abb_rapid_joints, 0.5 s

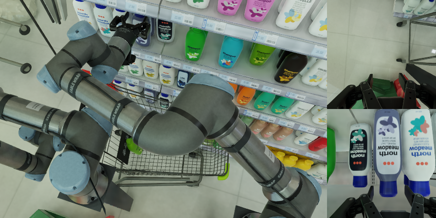R joints -18 -148 -39 -208 -22 33, 607 308 198, 98 0 -21, 0 100 0, 71. L joints 0 -177 -116 23 88 81, 140 684 -441, 3 1 -100, 16 -99 0, 62. Camera -52 2 1022, 37 11 -92, 29 -96 0
T_ROB_R: MoveAbsJ [-18.3,-148.2,-39.4,-207.6,-21.7,32.8], vmax, fine, tool0;
T_ROB_R: g_MoveTo 70.9;
T_ROB_L: MoveAbsJ [0.2,-176.6,-115.6,22.5,88.0,80.8], vmax, fine, tool0;
T_ROB_L: g_MoveTo 62.0;

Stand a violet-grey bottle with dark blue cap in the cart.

T_ROB_R: MoveAbsJ [-20.7,-150.2,-35.1,-205.9,-23.5,28.4], vmax, fine, tool0;
T_ROB_R: g_MoveTo 29.1;
